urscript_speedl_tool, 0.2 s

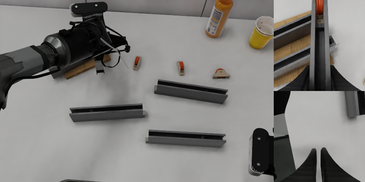R 261 580 120, -26 96 4, 23 2 97, 4. L -107 570 445, -11 82 57, 99 3 14, 21. Camera 687, 0 88 47, 100 0 0

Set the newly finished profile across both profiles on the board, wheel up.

speedl(in_tool([0.000, 0.000, 0.002, 0.00, 0.00, 0.00]), a=5) # right
rq_move(245) # right
speedl(in_tool([0.063, -0.060, 0.050, 0.42, 0.00, -0.55]), a=5) # left
rq_move(255) # left
